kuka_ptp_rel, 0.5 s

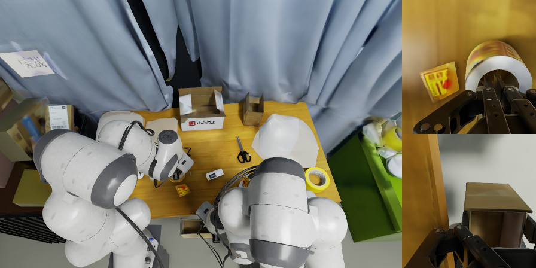R joints 100 19 -21 -172 -4 193 -8, 78 -27 -29, 9 2 -100, -100 -2 -9, 66. L joints 34 0 -63 -166 -4 166 57, 307 146 45, 0 -1 -100, 99 13 0, 8. Camera -120 28 1127, 51 0 -86, 1 -100 0

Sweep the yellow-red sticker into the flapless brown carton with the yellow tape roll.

R: GRIP(66.2)
L: PTP_REL {A1 -8.05, A2 -3.71, A3 0.37, A4 -2.04, A5 -12.30, A6 -0.55, A7 4.71}
L: GRIP(9.0)
